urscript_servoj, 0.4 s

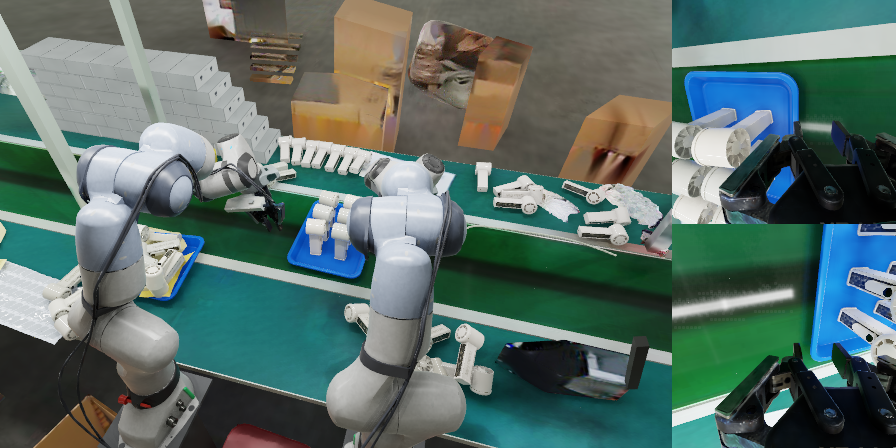R joints 13 31 -7 -104 38 147 -18, 710 -177 127, 26 31 -91, 3 94 33, 39. L joints -12 16 8 -121 -30 134 19, 564 185 128, -3 -32 -95, 3 95 -32, 39. Camera -353 -268 1128, 69 18 -70, 26 -97 0
servoj([0.2257, 0.5329, -0.1300, -1.8080, 0.6571, 2.5649, -0.3148]) # right
rq_move(142) # right
servoj([-0.2097, 0.2846, 0.1313, -2.1066, -0.5198, 2.3306, 0.3279]) # left
rq_move(142) # left

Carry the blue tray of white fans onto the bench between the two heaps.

servoj([0.1752, 0.6931, -0.0811, -1.6117, 0.7032, 2.4977, -0.3328]) # right
rq_move(139) # right
servoj([-0.1769, 0.4318, 0.1012, -1.9646, -0.5949, 2.2459, 0.3823]) # left
rq_move(141) # left
